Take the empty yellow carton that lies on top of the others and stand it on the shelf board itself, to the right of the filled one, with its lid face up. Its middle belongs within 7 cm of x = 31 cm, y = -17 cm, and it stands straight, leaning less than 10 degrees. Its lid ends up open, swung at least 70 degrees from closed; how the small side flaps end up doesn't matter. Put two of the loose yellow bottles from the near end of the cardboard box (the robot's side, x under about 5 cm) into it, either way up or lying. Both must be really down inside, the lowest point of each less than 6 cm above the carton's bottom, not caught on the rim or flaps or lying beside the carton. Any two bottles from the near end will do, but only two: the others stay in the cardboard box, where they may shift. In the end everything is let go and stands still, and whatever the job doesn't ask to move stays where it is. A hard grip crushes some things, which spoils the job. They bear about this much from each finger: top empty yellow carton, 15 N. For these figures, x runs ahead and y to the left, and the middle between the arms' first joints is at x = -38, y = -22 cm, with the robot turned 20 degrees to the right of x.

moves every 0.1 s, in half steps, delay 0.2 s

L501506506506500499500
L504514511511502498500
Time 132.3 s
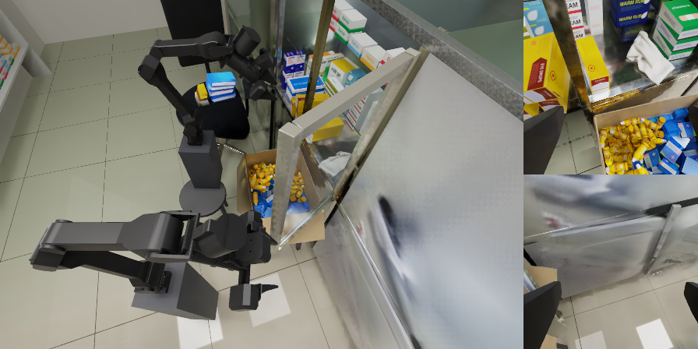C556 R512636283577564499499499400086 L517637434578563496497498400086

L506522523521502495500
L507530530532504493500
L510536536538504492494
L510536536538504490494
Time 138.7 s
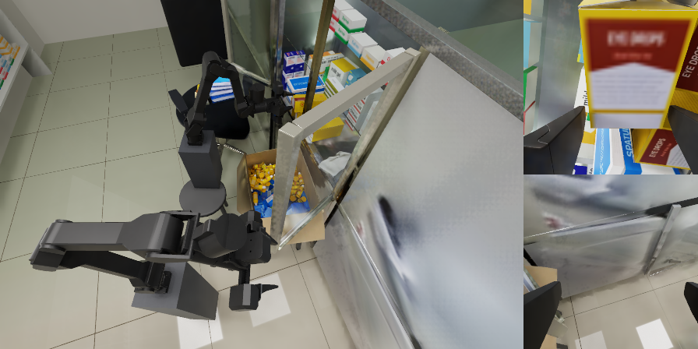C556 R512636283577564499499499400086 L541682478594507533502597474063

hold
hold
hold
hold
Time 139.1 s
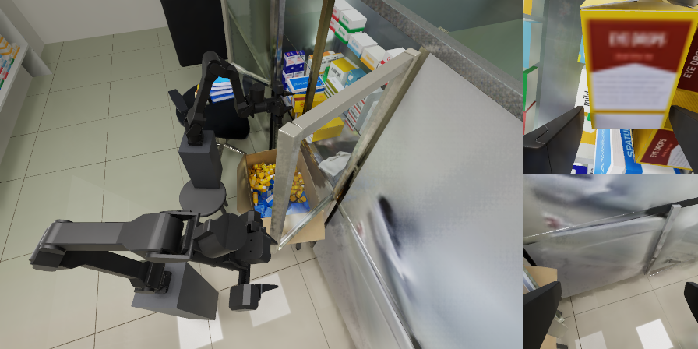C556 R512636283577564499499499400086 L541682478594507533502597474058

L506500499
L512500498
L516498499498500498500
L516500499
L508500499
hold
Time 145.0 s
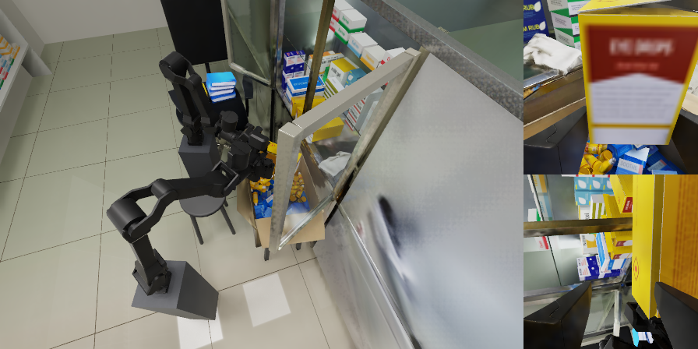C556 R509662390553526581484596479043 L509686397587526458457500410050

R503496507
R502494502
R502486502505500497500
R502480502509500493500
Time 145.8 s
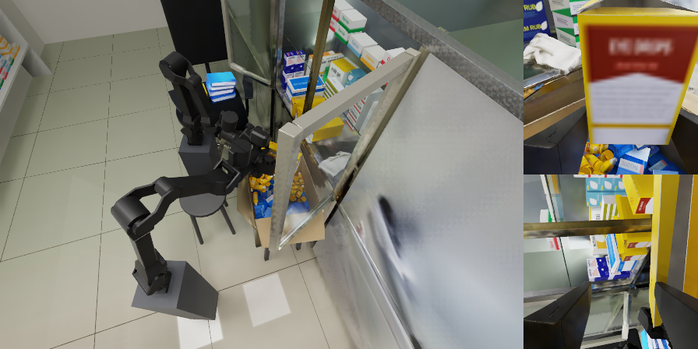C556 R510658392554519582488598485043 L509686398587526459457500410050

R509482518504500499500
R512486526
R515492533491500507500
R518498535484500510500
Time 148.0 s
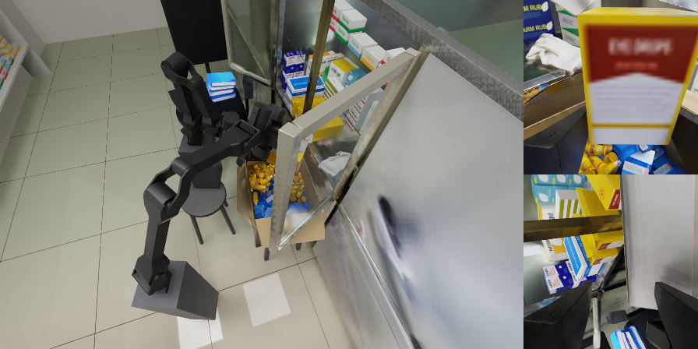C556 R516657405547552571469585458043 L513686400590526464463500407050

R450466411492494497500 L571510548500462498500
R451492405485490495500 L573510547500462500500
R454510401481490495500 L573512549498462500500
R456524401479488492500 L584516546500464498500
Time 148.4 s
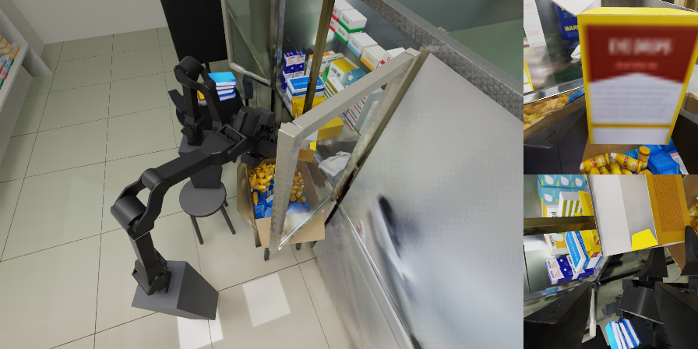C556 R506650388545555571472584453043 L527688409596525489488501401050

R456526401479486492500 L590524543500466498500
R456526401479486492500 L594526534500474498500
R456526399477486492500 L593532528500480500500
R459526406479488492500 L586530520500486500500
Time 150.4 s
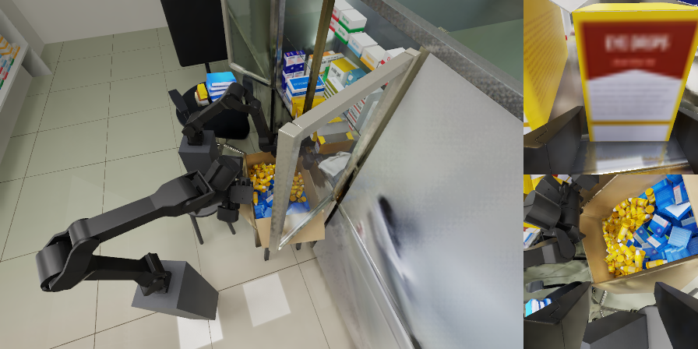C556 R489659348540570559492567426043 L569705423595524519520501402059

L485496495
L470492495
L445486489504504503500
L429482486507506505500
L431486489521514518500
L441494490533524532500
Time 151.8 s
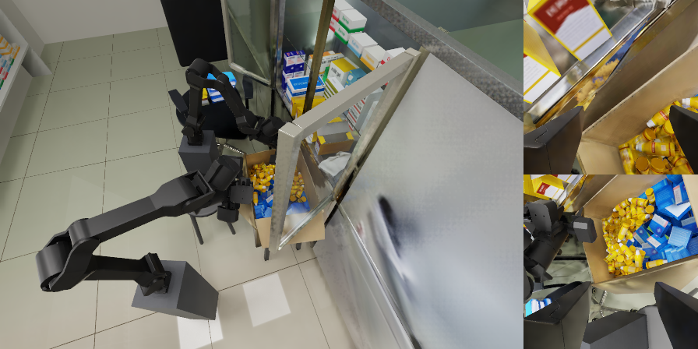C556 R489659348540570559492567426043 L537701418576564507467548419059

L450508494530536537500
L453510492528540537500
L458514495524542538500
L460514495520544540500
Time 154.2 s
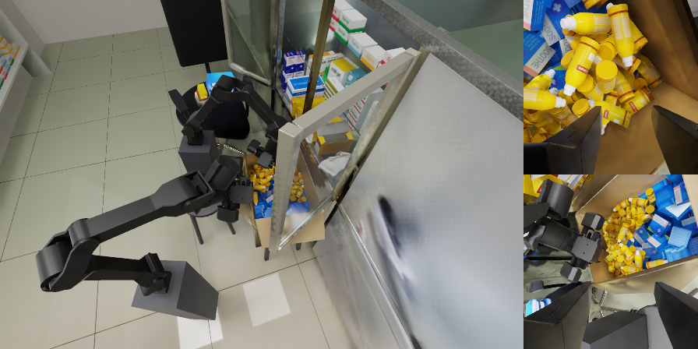C556 R489659348540570559492567426043 L505722415475597507413475542034

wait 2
L498514498496498497500
L497530495493494495500
L493556493487488492500
L493572491483486491500
L491566490487490494500
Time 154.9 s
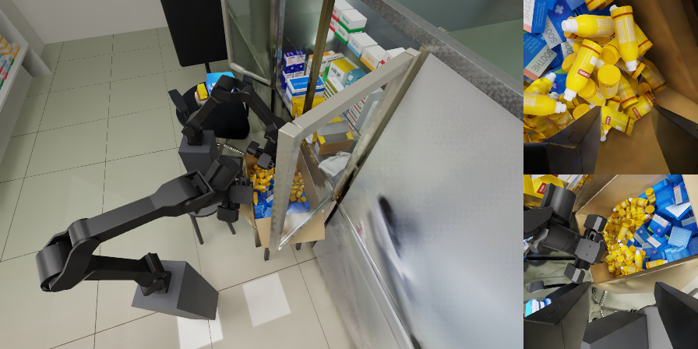C556 R489659348540570559492567426043 L504728414478597502411479539034

L495550493493494495500
L494538497
L494536497
L496522497
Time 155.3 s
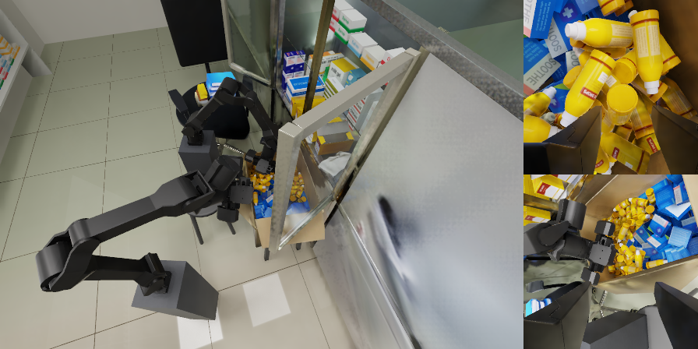C556 R489659348540570559492567426043 L503739413482598495408485536034

L496512499
L498504500500500502495
L498504500500500502495
L500502500500500500492
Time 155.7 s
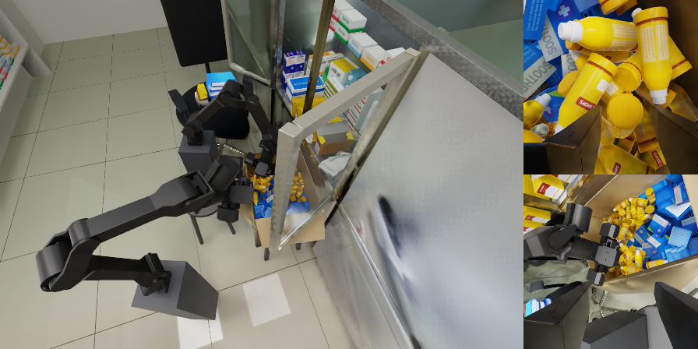C556 R489659348540570559492567426043 L503742412482598495408485536032

L500502500500500500492
L500500500500500500492
L500500500500500500492
L502500500500500500495
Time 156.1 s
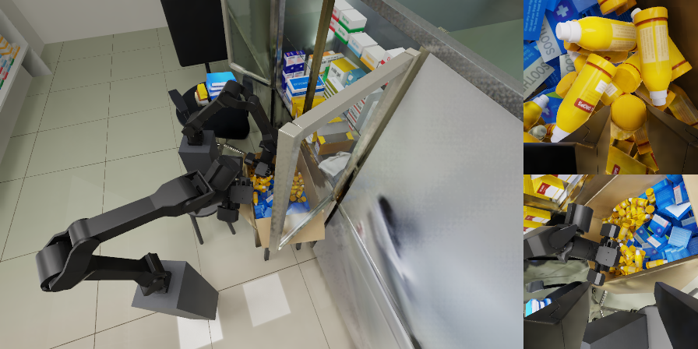C556 R489659348540570559492567426043 L503742412481598495408484536022

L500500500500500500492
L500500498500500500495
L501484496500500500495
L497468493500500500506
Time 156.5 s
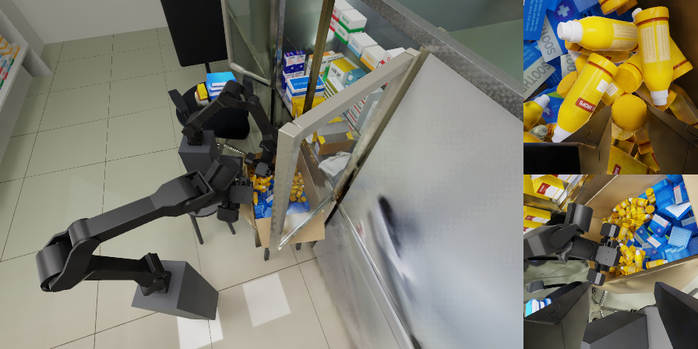C556 R489659348540570559492567426043 L503742412481598495408484536020

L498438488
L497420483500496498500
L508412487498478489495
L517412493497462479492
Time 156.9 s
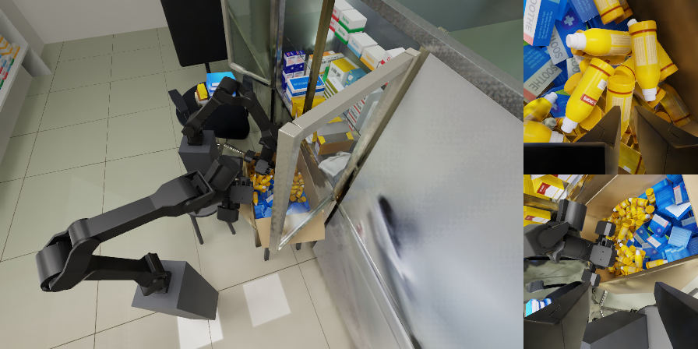C556 R489659348540570559492567426043 L502732410482598495408485535017

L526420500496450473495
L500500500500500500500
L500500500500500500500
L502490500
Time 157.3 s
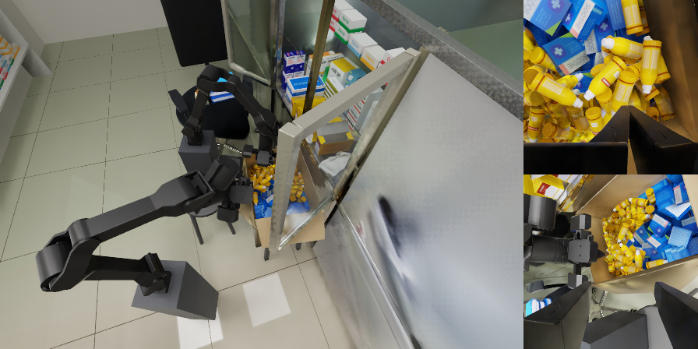C556 R489659348540570559492567426043 L506719409495599491401496514000

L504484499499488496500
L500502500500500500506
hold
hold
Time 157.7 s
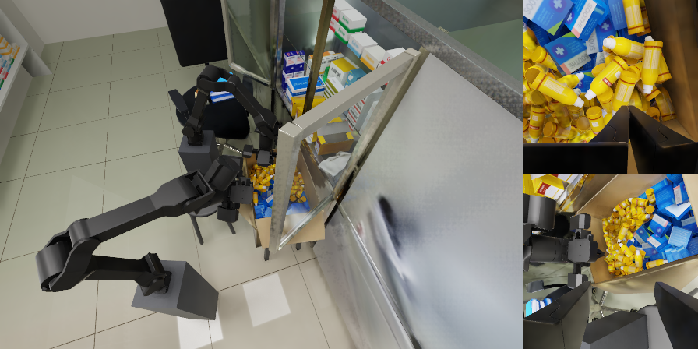C556 R489659348540570559492567426043 L506719409495599491401497515000

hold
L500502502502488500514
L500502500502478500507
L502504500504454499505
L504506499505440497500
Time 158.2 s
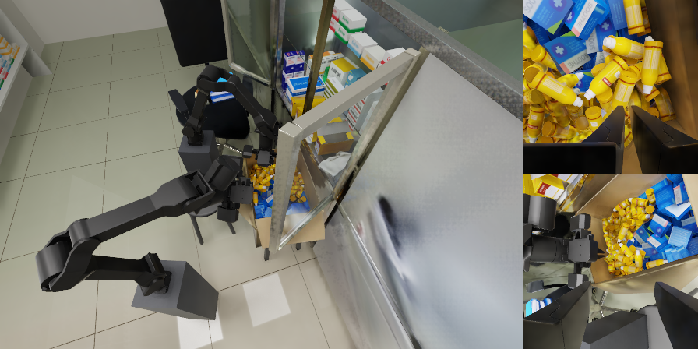C556 R489659348540570559492567426043 L506719409495599491401496510007

L506506499505426495513
L506506499505422495507
L504508499505420497513
L504508499507420497508
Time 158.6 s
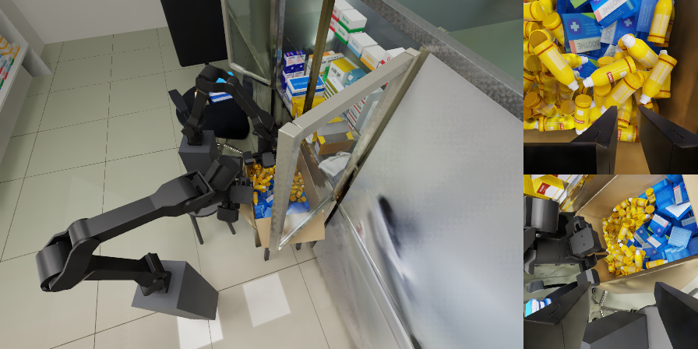C556 R489659348540570559492567426043 L506721409502600495408500461019

L504508499505420497511
L506508501503420494506
L506508499501420492506
L504508499500420490500
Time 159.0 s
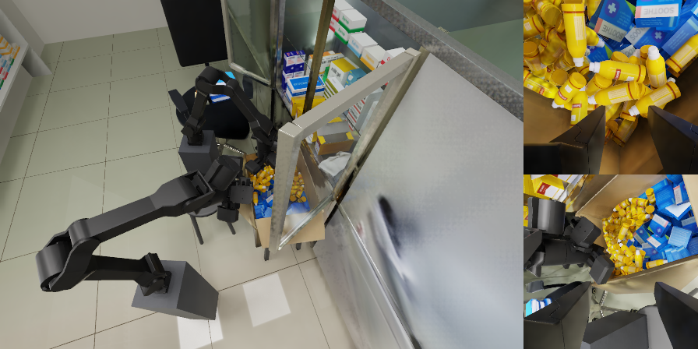C556 R489659348540570559492567426043 L507722409506600501443504418033

L504508499498420488500
L506508499496420487500
L504506499496422487500
L504506499496422487500
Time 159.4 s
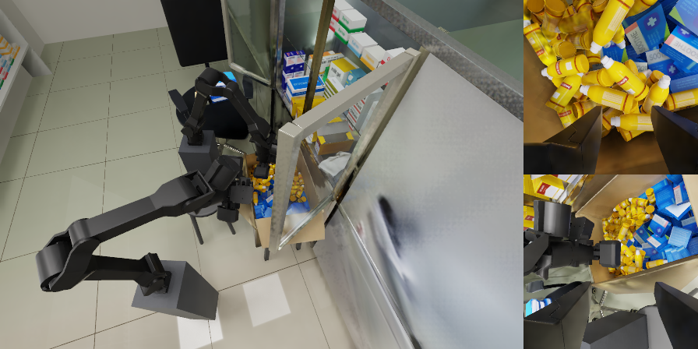C556 R489659348540570559492567426043 L508724409510599506488507401033

L504508499496426487500
L504506499496430487500
L502504498497448491500
L502504498499464494500
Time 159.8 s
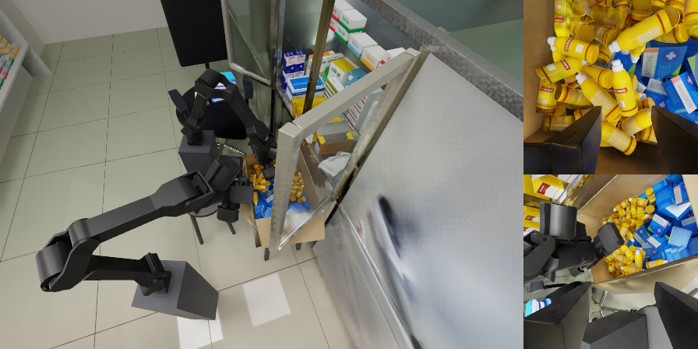C556 R489659348540570559492567426043 L509725409515598512546504411033

L502502500500484498500
hold
hold
hold
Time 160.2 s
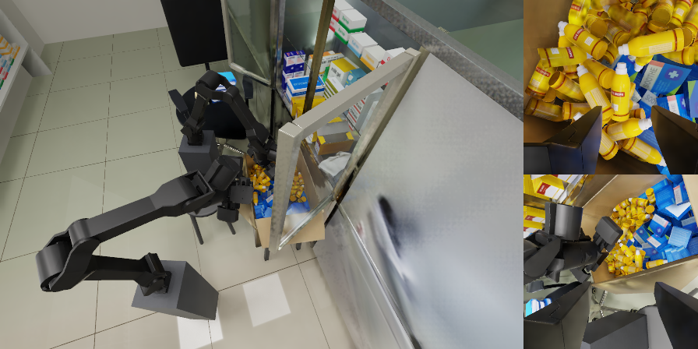C556 R489659348540570559492567426043 L509725409516598515560503420033

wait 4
L504516501
L507532505500500498500
L513558508503500496500
L515574509
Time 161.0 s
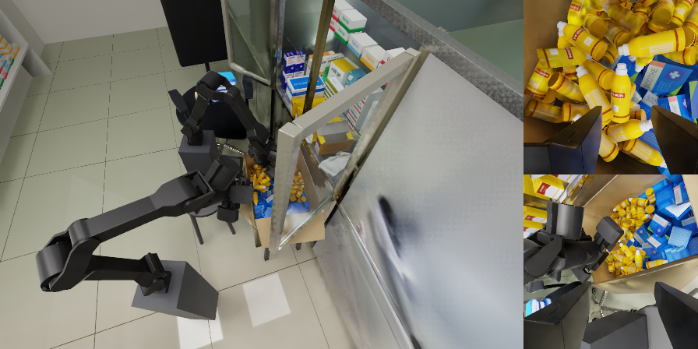C556 R489659348540570559492567426043 L510728409516598515560503420033

L515566509
L511552508
L509540506
L507536505
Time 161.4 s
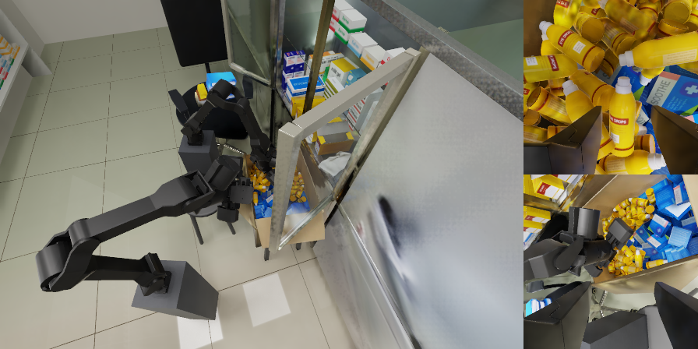C556 R489659348540570559492567426043 L513741411517597516560503420033

L506522503
L504510501
L502506502500498498495
L500504502500498498495
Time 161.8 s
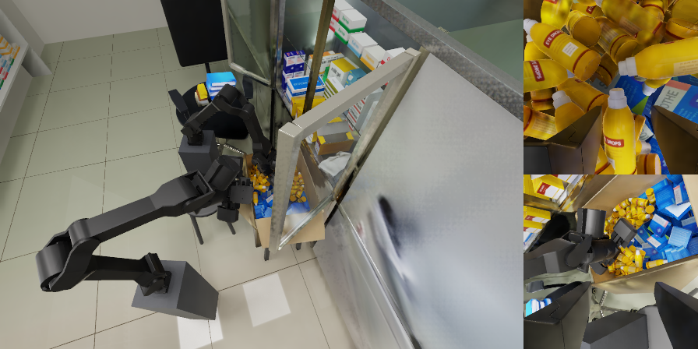C556 R489659348540570559492567426043 L514746411517597516560503420034

L498504502500500500492
L500502502500500500492
L500500500500500500492
L498500500500500500492
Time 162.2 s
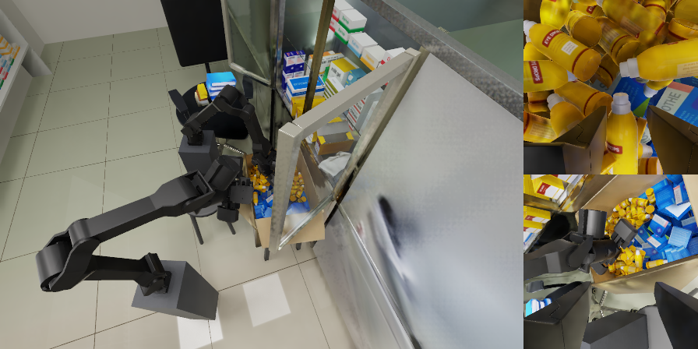C556 R489659348540570559492567426043 L514746412518597516560502420019

L500500500500500500495
L500500500500500500492
L505482497500500500493
L507466495500500500495
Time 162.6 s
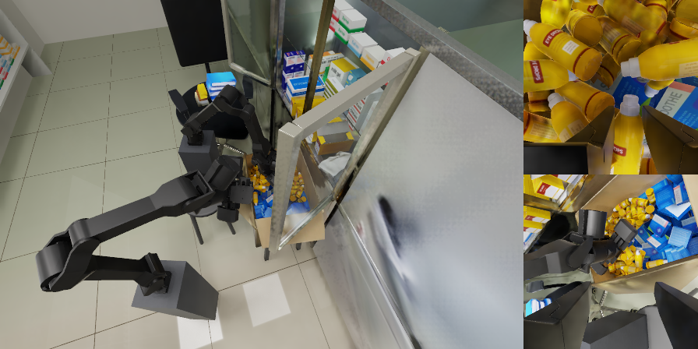C556 R489659348540570559492567426043 L513746412518597516560502420017

L513438492500500500495
L516422490500500500506
L524406492500508490500
L521404497503514484500
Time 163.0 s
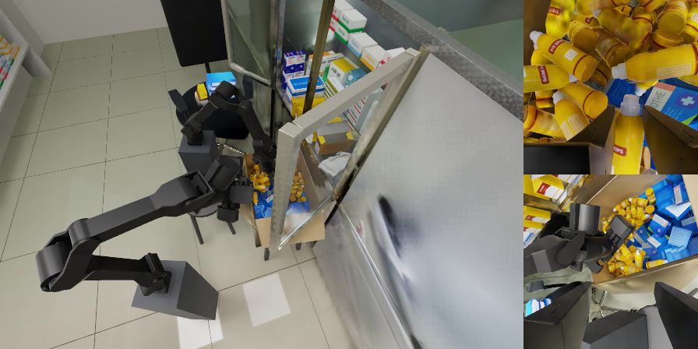C556 R489659348540570559492567426043 L515738410518597516560503420016

L524394504504524474500
L525386508503528470500
L529384509506532464500
L533384510509530461500
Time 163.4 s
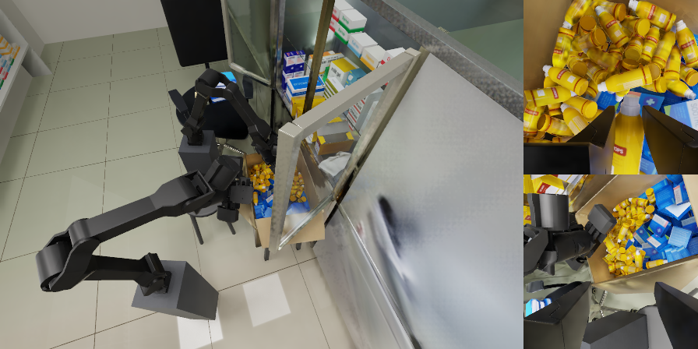C556 R489659348540570559492567426043 L521715410535593513547495412016

L540388513515532456500
L546390516520532453500
L550400518522530453500
L550408516522528453500
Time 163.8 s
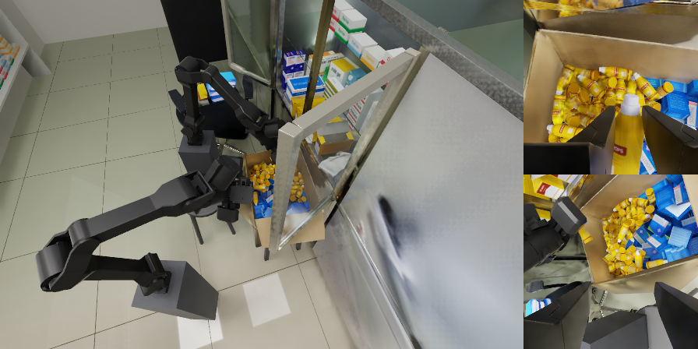C556 R489659348540570559492567426043 L529693412563577509523493403016

L536434514516520464500
L525454510512514476500
L511480506506506489500
L504490501
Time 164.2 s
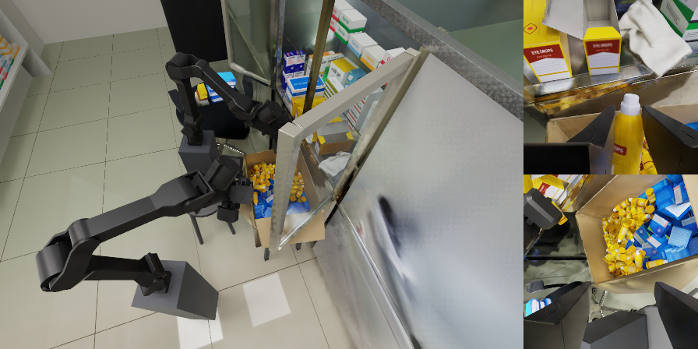C556 R489659348540570559492567426043 L536680414580559506508500400016

hold
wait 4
L515496505501498496500
L531494507502498490500
L562484514502496478500
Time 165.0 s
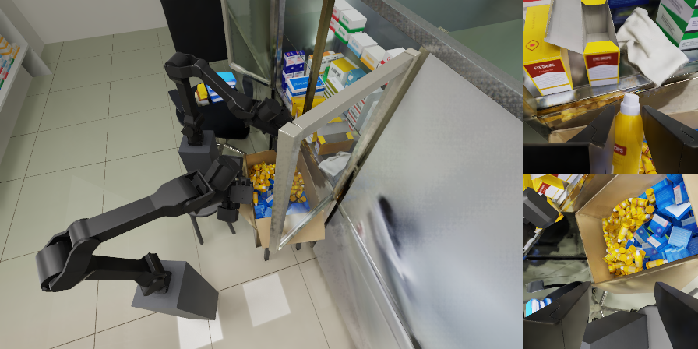C556 R489659348540570559492567426043 L538678415583556505506501400016

L584478520503494470500
L599472525504490466500
L605472526504490464500
L600478523503490470500
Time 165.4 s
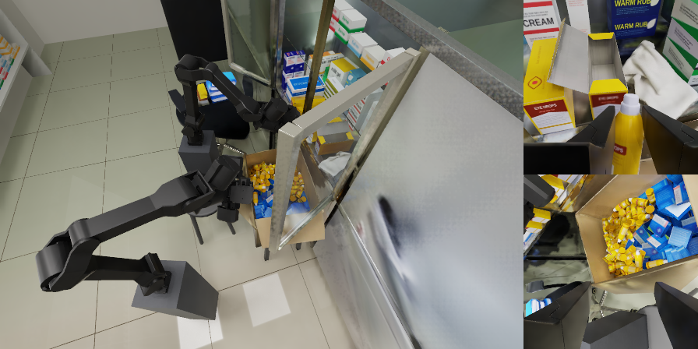C556 R489659348540570559492567426043 L551675418590543509510501400016

L592486521504490476500
L584498520503492484500
L582504520502492490500
L557522511500494498500
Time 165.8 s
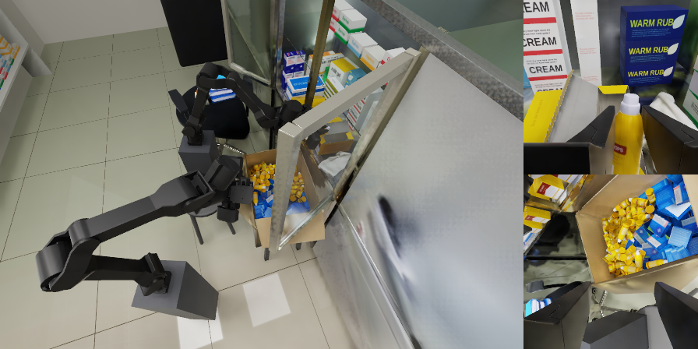C556 R489659348540570559492567426043 L571672422596525516516501401016

L532540505499496506500
L510550502498500510500
L502546500498500510500
L500540500499500508500
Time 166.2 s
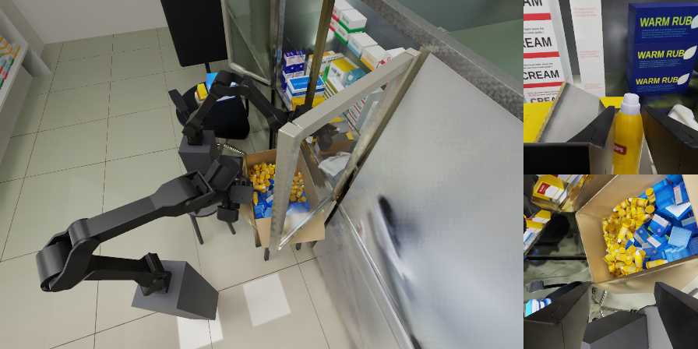C556 R489659348540570559492567426043 L581678424595526520520501402016

L500534500499500508500
L500518500
L500506500
L500502498500500500514
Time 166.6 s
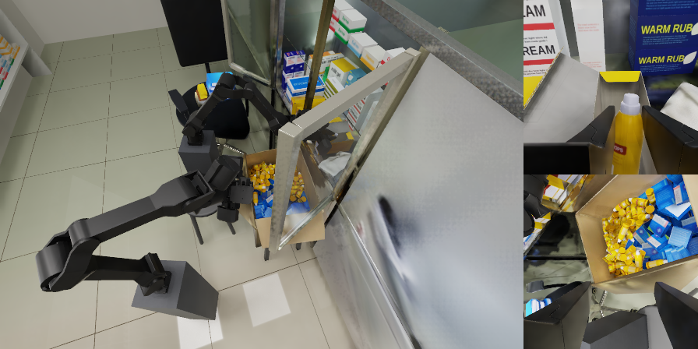C556 R489659348540570559492567426043 L580685424593531520520502402016

L500500498500500500513
L500500500500500500508
hold
hold
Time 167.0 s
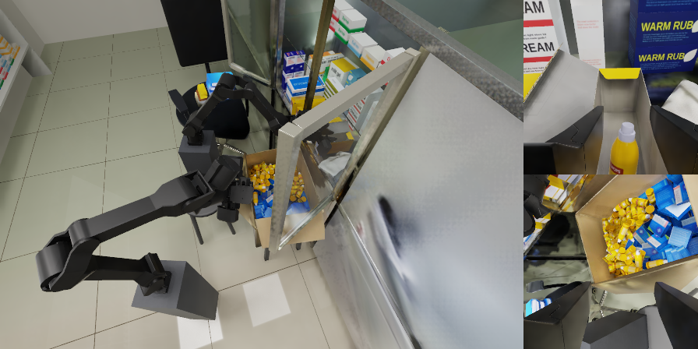C556 R489659348540570559492567426043 L580685424593530520520502402030

hold
hold
hold
hold
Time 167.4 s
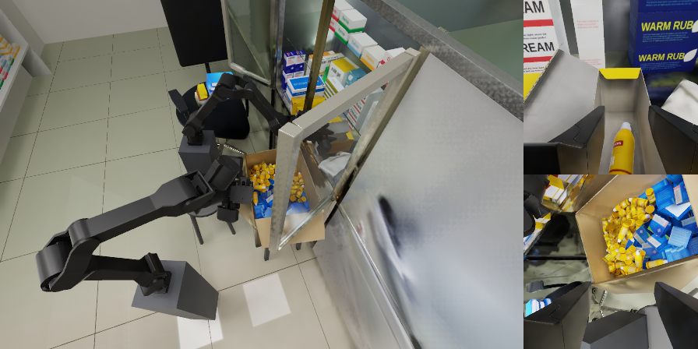C556 R489659348540570559492567426043 L580685424593530520520502402030

hold
L486492498
L473486493
L442482484500504500500
L420482481500508500500
L400492477503514505500
